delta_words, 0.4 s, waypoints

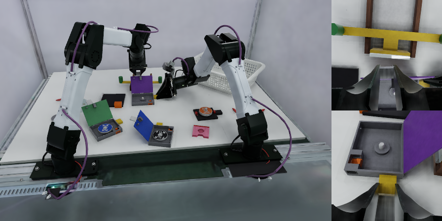R -35 589 1002, -97 21 -11, -11 0 99, 24. L -130 501 1062, -8 72 69, 99 0 11, 22. Camera 607, 0 56 83, 100 0 0

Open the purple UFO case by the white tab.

R left 1 near 1 tipaway 0 close 23 L left 2 down 8 away 14 tipaway 1 close 6
